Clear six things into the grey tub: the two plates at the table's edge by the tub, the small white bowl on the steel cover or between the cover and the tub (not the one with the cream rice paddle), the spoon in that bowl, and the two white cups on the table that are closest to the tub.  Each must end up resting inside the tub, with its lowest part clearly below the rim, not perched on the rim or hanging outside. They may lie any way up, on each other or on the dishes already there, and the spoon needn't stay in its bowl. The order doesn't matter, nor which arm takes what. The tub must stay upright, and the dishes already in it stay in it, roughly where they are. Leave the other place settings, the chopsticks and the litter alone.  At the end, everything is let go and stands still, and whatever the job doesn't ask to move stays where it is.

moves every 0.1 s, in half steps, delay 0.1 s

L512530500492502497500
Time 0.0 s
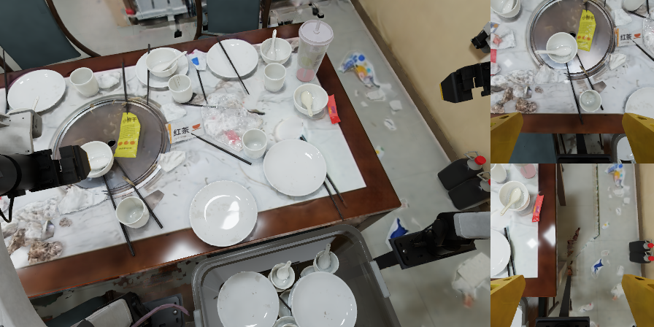C564 R619627358490588547598499522094 L408627310489588547597499523094

L526558500485506495500
L536590500477506492500
L538600500477506494500
L537616498473502493500
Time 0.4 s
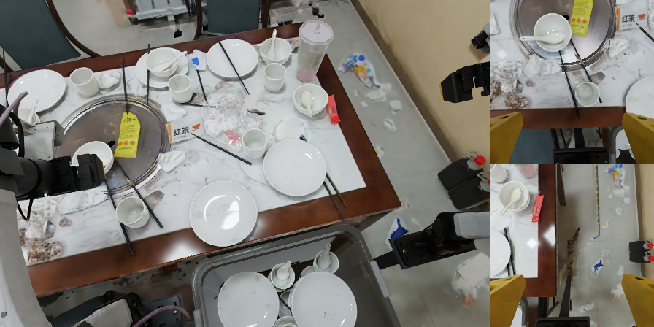C564 R619627358490588547598499522094 L412639310495593537598497520094

L535626498470500495500
L535630498468500497500
L535634500466500498500
L529614499470500499500
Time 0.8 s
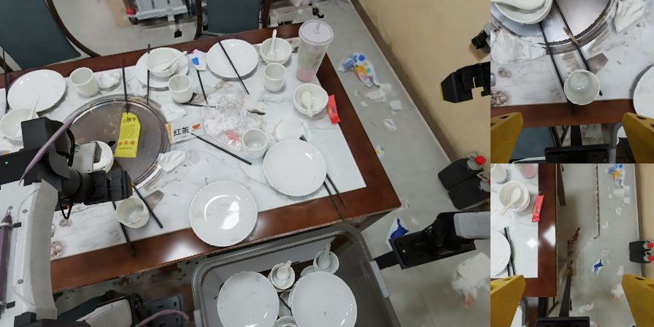C564 R619627357490588547598499522094 L419662309499598520598497518094

L525596498474500500500
L518564501484498501500
L514544502489500502500
L508520503
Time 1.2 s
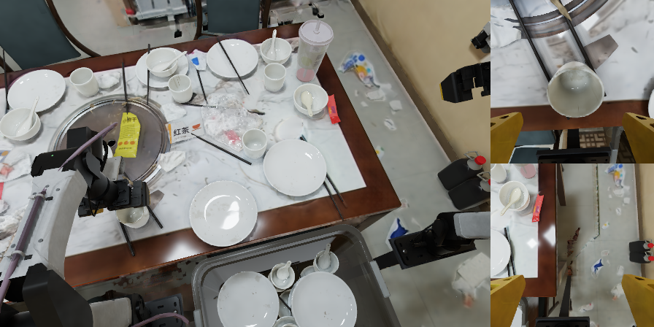C564 R619627357490588547598499522094 L423677308501600505599499517094

L503508505
L501502504
L501502504
L501502504
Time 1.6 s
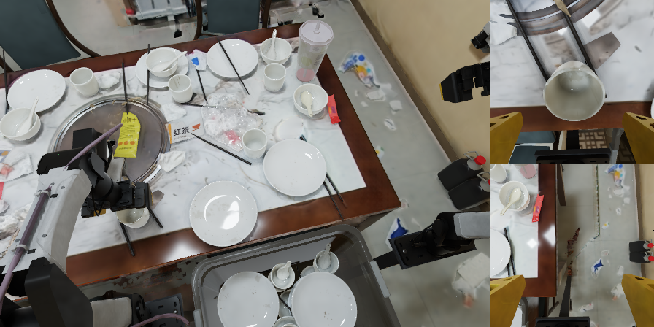C564 R619627357490588547598499522094 L424679308500600503598499517094

L503502505
L502502502
hold
hold
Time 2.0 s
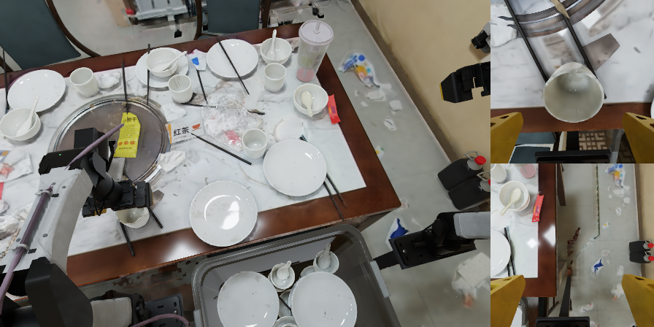C564 R619627357490588547598499522094 L424679308500600504599500517094

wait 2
L502516500
L502534500
L502554498
L501564496
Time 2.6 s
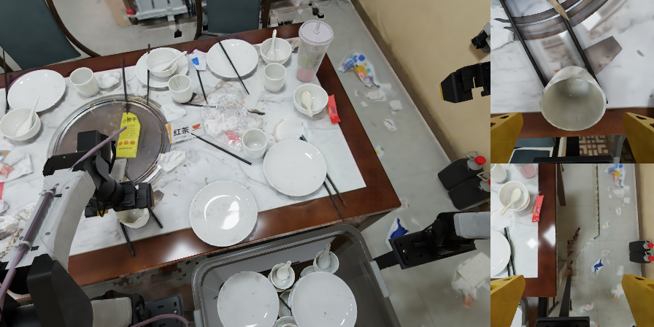C564 R619627357490588547598499522094 L424683309499600505599500517094

L501560496
L501552496
L500534498
L500520498
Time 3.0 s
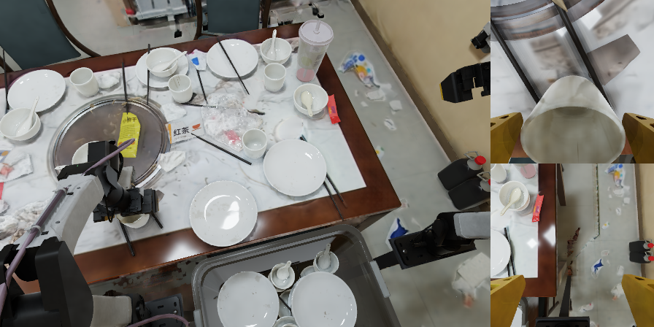C564 R619627357490588547598499522094 L424693309499600504599500517094

L500508498
hold
L500500500500500500493
L500500500500500500493
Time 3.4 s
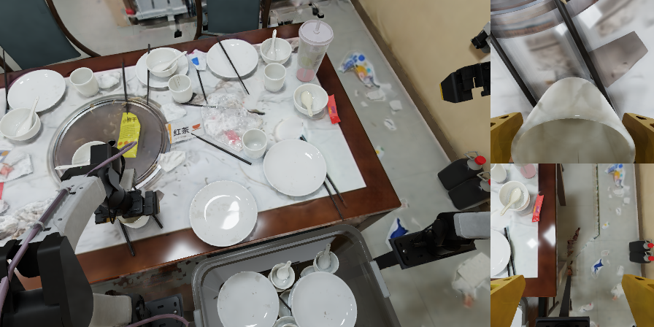C564 R619627357490588547598499522094 L424695309499600503599500517093

L500500500500500500460
L502500500500500500460
L500500502500500500460
L500500502500500500460
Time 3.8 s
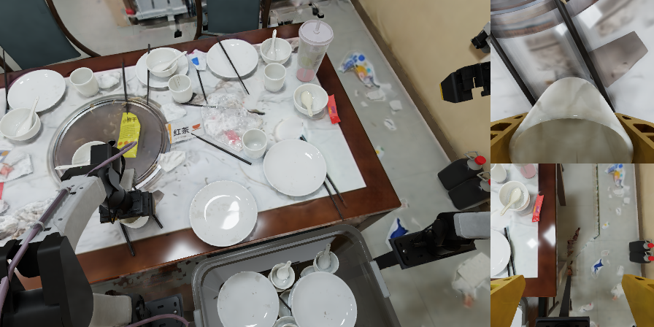C564 R619627357490588547598499522094 L424695309499600503599500517072

L502480500500500500460
L502460498
L508434499
L510408512510500502490
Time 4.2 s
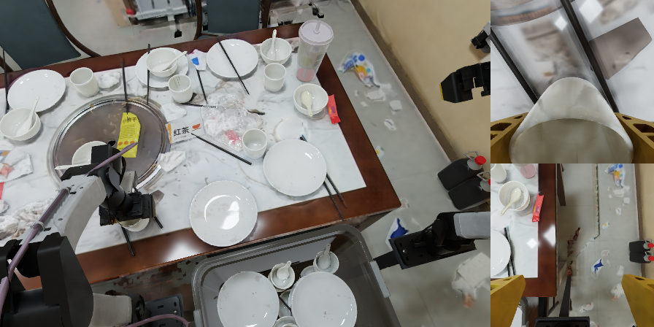C564 R619627357490588547598499522094 L425694304500600496599500517072

L508406526518500503490
L508416526520498503490
L503444521516498503490
L499460516512498502490
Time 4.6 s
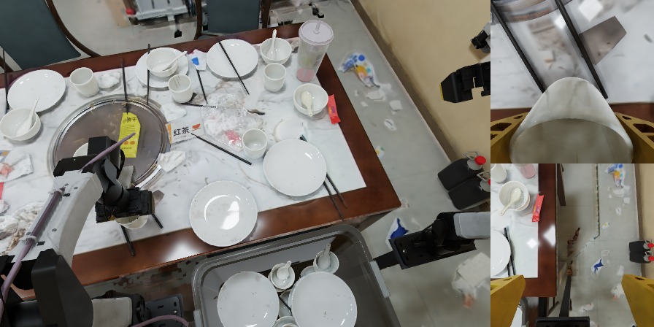C564 R619627357490588547598499522094 L427685305500600499599500516072

L497466518512498502490
L497466518512500502490
L497466518512500502490
L497466518512500502490
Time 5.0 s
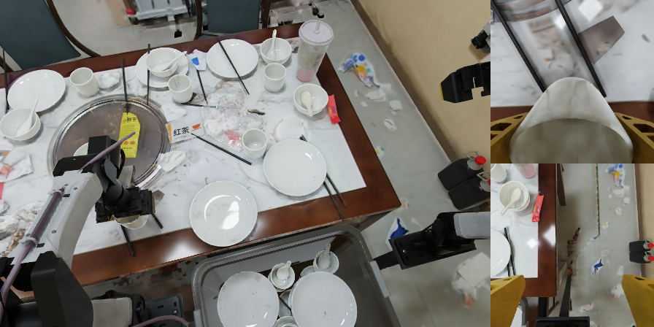C564 R619627357490588547598499522094 L427684305500600499599500517072

L497472516512500502490
L499484508506500501490
L500494502
hold
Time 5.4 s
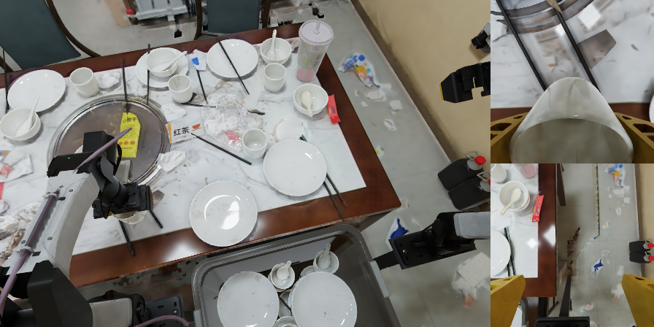C564 R619627357490588547598499522094 L427680308499600504599500517072

hold
hold
L528498476500512500490
L554494452500524500490
L586492419500544498490
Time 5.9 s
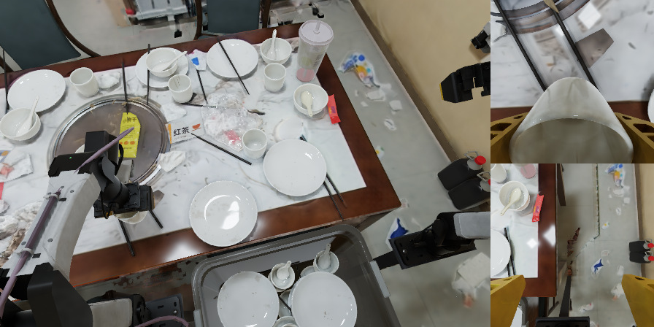C564 R619627357490588547598499522094 L429679307499600505599501513072

L601498393496554499490
L613504381492572499490
L615506379494584501490
L615516379494598501490
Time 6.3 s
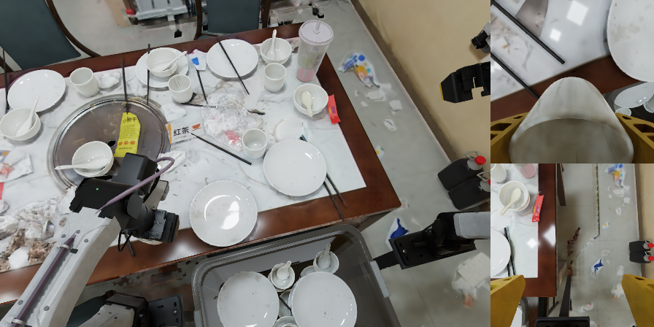C564 R619627357490588547598499522094 L448675291501600507597501478072

L613524377493606503490
L605546379491606505490
L598564384491602507490
L586594397492588509490
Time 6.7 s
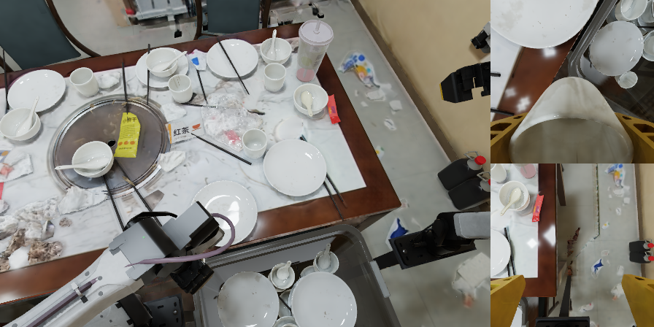C564 R619627357490588547598499522094 L470676272506600506566501425072

L574616405494576511490
L548644419493558515490
L529658432493546515490
L506670448493532517490
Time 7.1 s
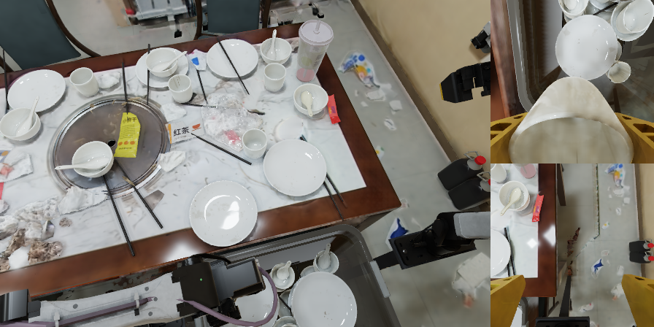C564 R619627357490588547598499522094 L488693259511599504529501404072

L491674458495524517490
L475670469495516517490
L463662476495512519490
L454642482495508519490
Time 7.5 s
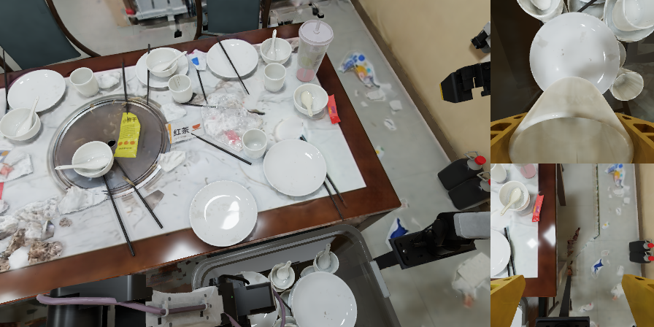C564 R619627357490588547598499522094 L494719254511599503518501402072

L452622486495506517490
L451594488495506515490
L451574488495504515490
L453552488496504513490
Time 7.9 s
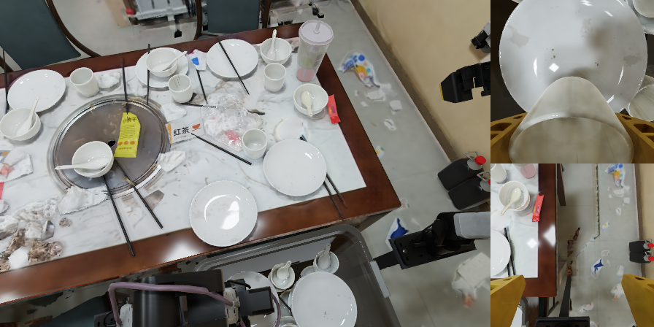C564 R619627357490588547598499522094 L494737253509600502517501401072

L459538489496504512490
L463526490496504510490
L463522490496504510490
L465518492496504510490
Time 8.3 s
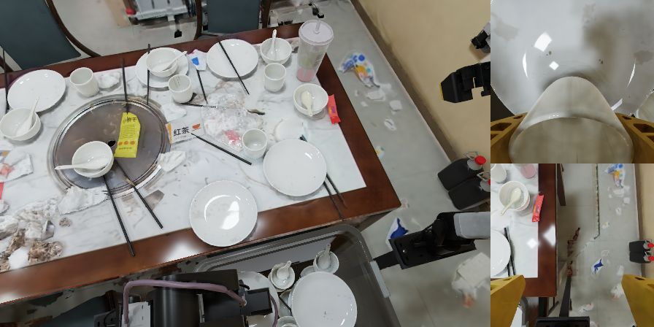C564 R619627357490588547598499522094 L493741253507600502516501401072

L465516492496504510490
L465514492496504510490
L465514492497504508490
L467514493497504508523
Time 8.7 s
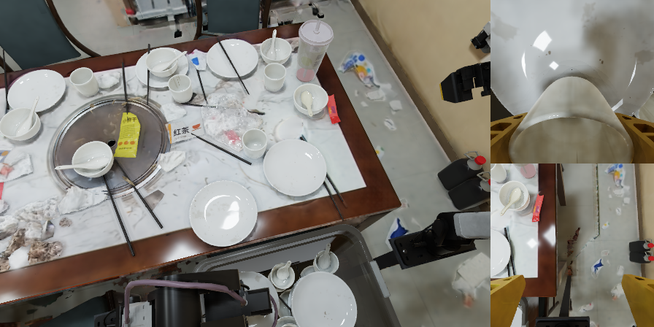C564 R619627357490588547598499522094 L493742253507600502516501401072

L467512493496504510523
L475508494497502508519
L485506495
L488504496
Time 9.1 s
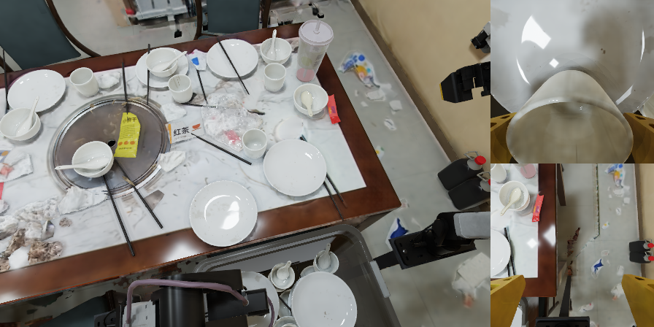C564 R619627357490588547598499522094 L489743252504600501515501401093

L492502497
hold
hold
hold
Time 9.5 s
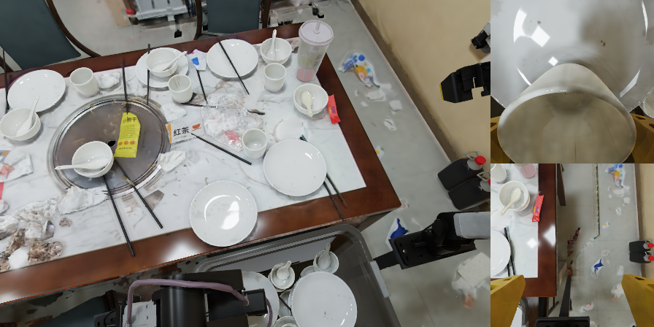C564 R619627357490588547598499522094 L488743252503600501514500401093

hold
L500470502
L500442502
L509402508504506490500
L526378512505510481500
L521364522508524473490
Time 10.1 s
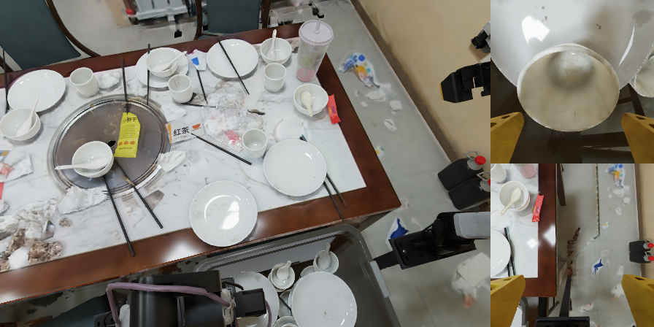C564 R619627357490588547598499522094 L486731251501600500512500401093

L512362528513536468490
L501366543522550463484
L496374552531560460488
L485386566543562462482
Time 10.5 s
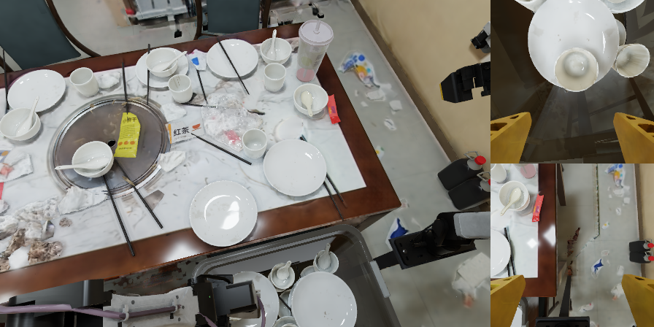C564 R619627357490588547598499522094 L485711254516599504497504400075

L476396575550560468488
L463414589562552478485
L456426598569546485490
L446450605576538496491
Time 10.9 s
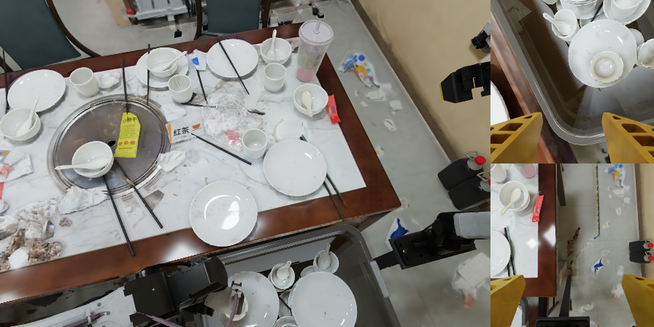C564 R619627357490588547598499522094 L481694266538590520477530407054

L442468608578532507495
L448486595573526514500
L452498581564524521500
L464504557547518522500
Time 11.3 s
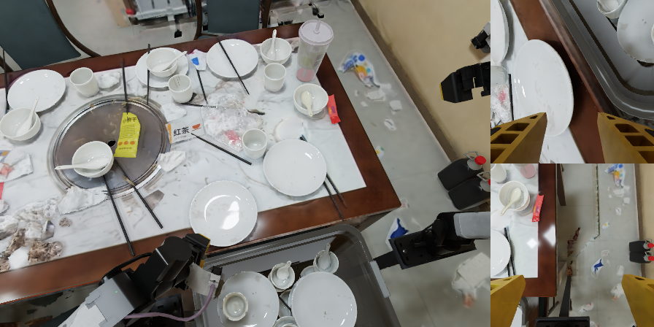C564 R619627357490588547598499522094 L473688284544576548470563428047

L475504539536516518500
L489500520520512511500
L492496511513506506500
L497494506508504501500
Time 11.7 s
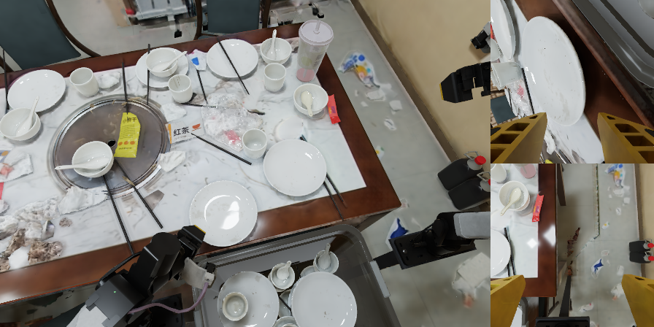C564 R619627357490588547598499522094 L470690289542571557459570442047

L499494506
L499492506
L499492506
L499494504
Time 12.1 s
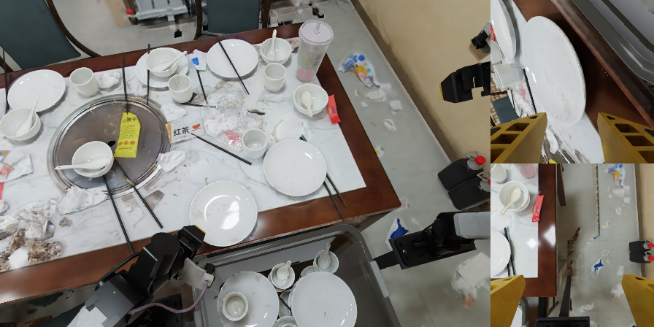C564 R619627357490588547598499522094 L469690290542570558458571444047

L500496502
hold
hold
hold
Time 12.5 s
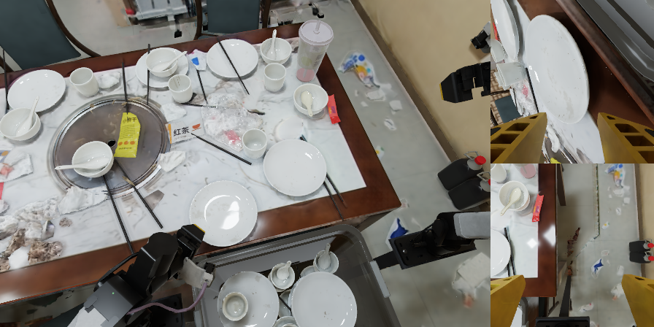C564 R619627357490588547598499522094 L469689290542569558459572444047

hold
L505514505
L513526508
L515538509
L513544508493498505500
L513534510493498505500
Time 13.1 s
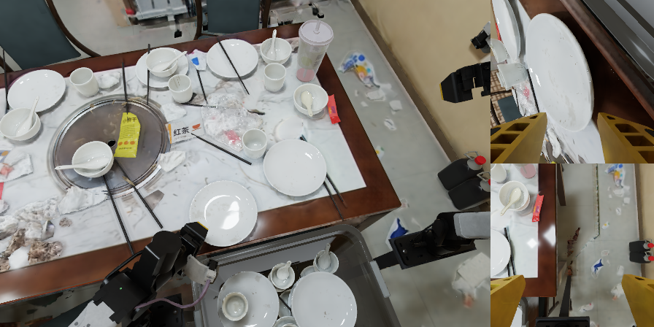C564 R619627357490588547598499522094 L472692293544567560460574446047

L512524512495496503500
L512518514
L514514514
L509514510
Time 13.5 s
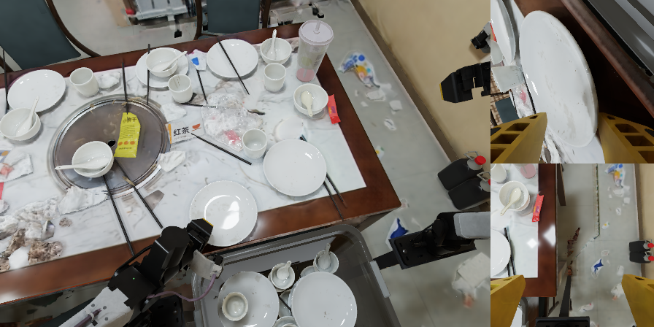C564 R619627357490588547598499522094 L474695296543568559459573445047

L509510508
L506506503
L502504500
L497508493498498500491
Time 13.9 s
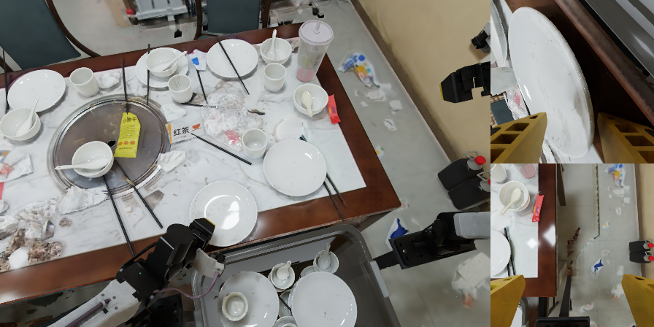C564 R619627357490588547598499522094 L474698296542570558458571444047

L494514489498498502491
L492514487498498500479
L494512487500498500483
L495508491500498500470
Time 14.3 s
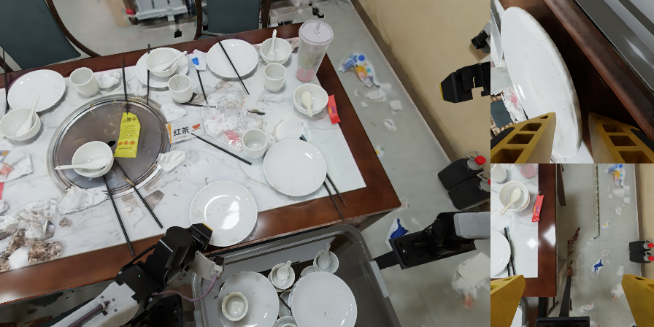C564 R619627357490588547598499522094 L473700295541571557458571443026

L501502496500498498478
L497508493498498502489
L497510491497500504490
L497510491497500504490
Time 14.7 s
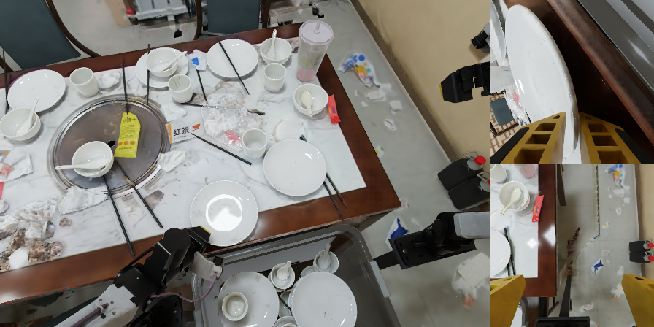C564 R619627357490588547598499522094 L473699295542569559460572444011

L499490492502500500490
L502470490507500497490
L510444486513500492490
L524424488518498487490
L531420495519496483490
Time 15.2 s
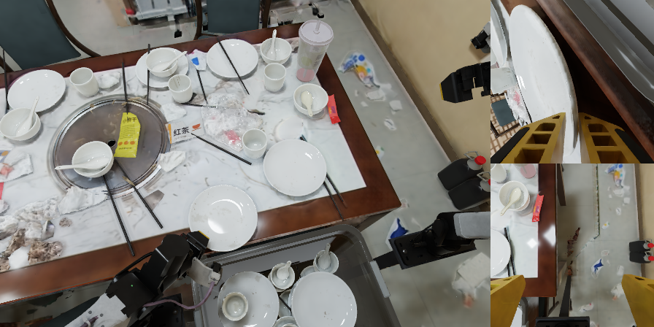C564 R619627357490588547598499522094 L473697290544569558457573446010

L530420505519492483490
L524428516515490484491
L518432523515490484491
L516436525513492484491
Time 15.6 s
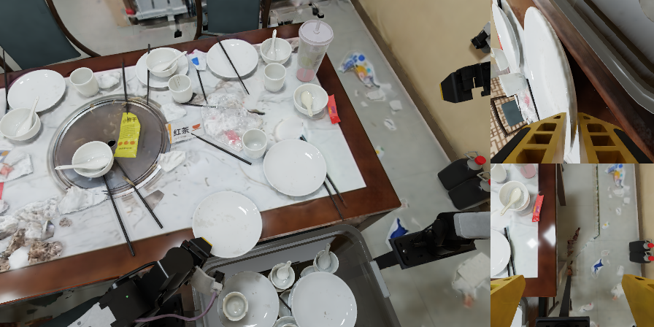C564 R619627357490588547598499522094 L475694287545566560459575449009

L516440523512494486491
L516444523510494487492
L516444523510494487492
L515450519510494487492
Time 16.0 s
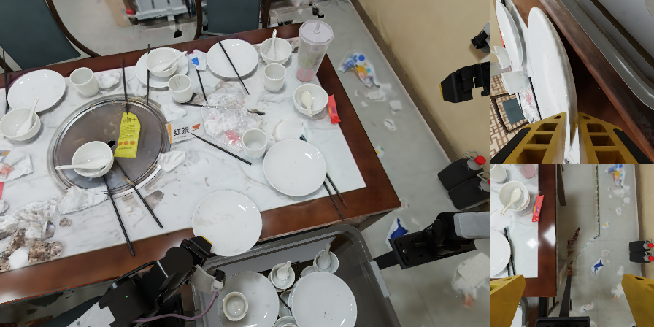C564 R619627357490588547598499522094 L476692288545565561460576449009

L512462514508496491492
L507478507505498495492
L505486505
L504492503
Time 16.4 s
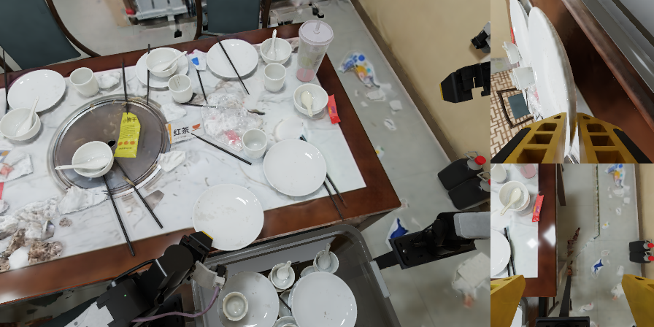C564 R619627357490588547598499522094 L477688290546561564464579450009

L504494501
L504496501
hold
hold
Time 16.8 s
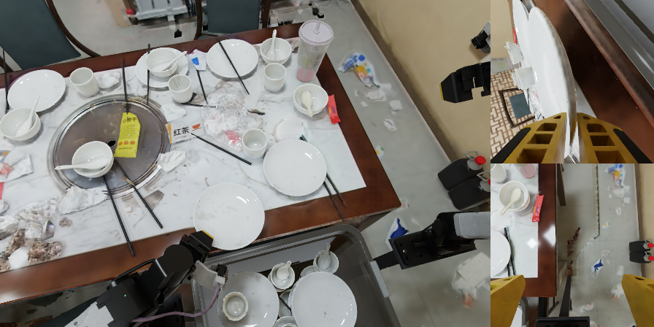C564 R619627357490588547598499522094 L477687290546561565465580451009

hold
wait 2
L530496477500520500492
L562490453500538500492
L599490425502558498492
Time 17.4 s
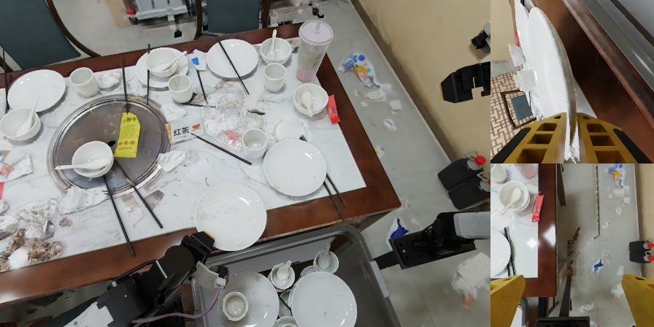C564 R619627357490588547598499522094 L480686289550560563463580453009

L620494410502570498492
L627518395500574502492
L627536391499572506492
L621562390499566508492
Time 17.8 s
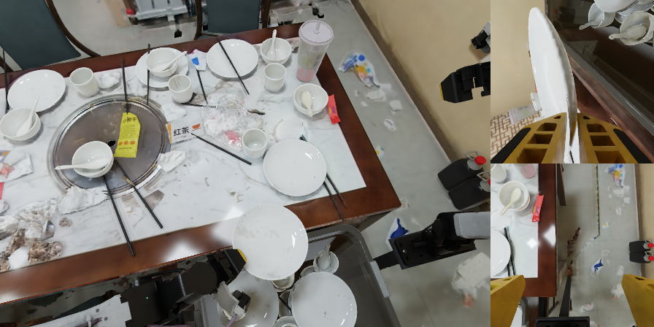C564 R619627357490588547598499522094 L501684275571556543453583471009

L615578393501560508492
L601602403501552508492
L588622411501546508492
L563644427500536512492
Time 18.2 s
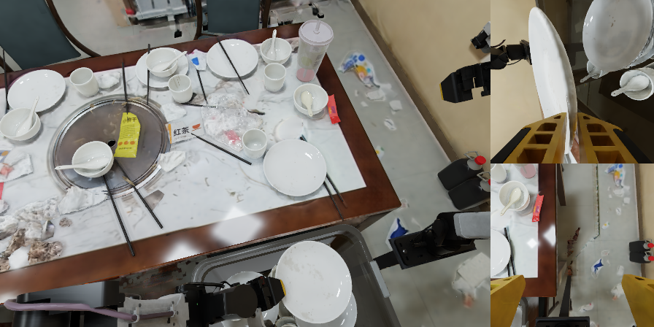C564 R619627357490588547598499522094 L524695259582553519448585487009

L542658440500528512492
L517650458500520512492
L501640470500514512492
L485610481500510512492
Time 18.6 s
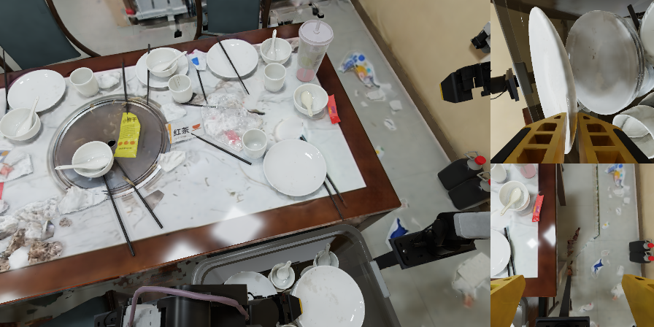C564 R619627357490588547598499522094 L535718251584554509447584494009

L482586487500508510492
L477556490500508510492
L479542491501506508492
L477528492501506508492
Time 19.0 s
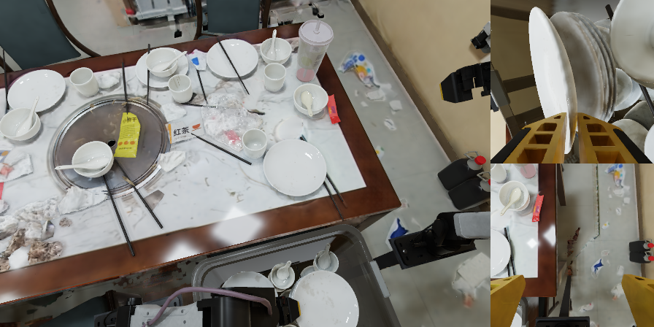C564 R619627357490588547598499522094 L536730250583555508445584495008

L475524492501506508492
L473522493500506510492
L473520492500506510492
L475516492500506514514
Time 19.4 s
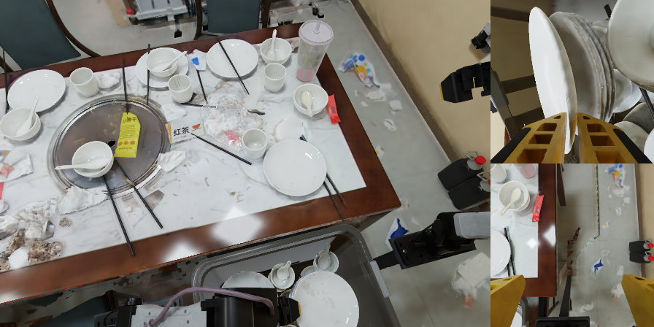C564 R619627357490588547598499522094 L536731250584554508446584495008

L477514492499506520500
L483510493498506536513
L495492493496506548500
L505478493496506552509
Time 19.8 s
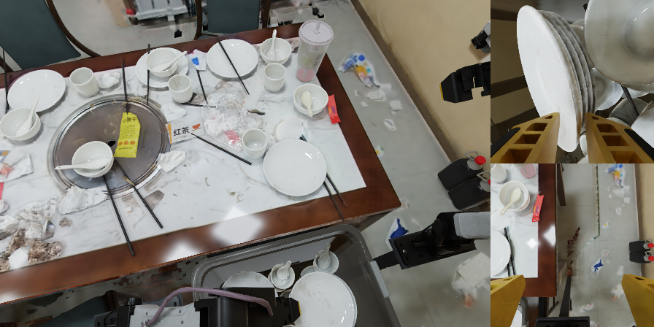C564 R619627357490588547598499522094 L535734250570571508429571494023

L501482492493506554508
L495490493493506545508
L489492492492506535505
L477492492494506523500
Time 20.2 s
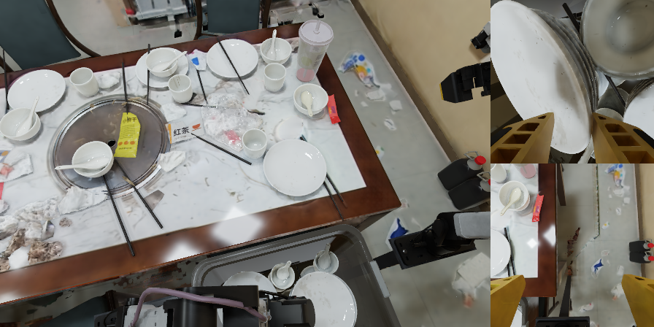C564 R619627357490588547598499522094 L536733250547588507412547493035

L467490493493506517500
L467494493494506511500
L471498493495506507500
L475500494495504507500
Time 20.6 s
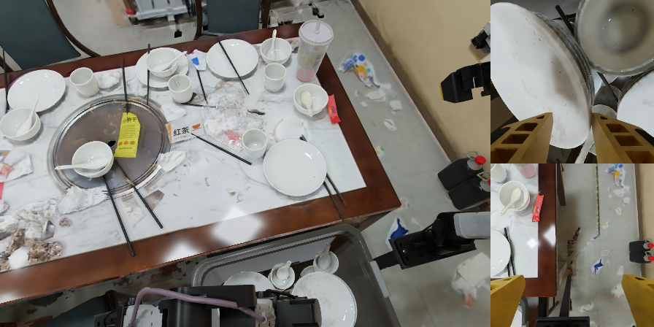C564 R619627357490588547598499522094 L535732250543590506410543493035

L473500493495504507500
L475500494495506507500
L475500494495504505500
L477502494495504505500
L474508496497504506500
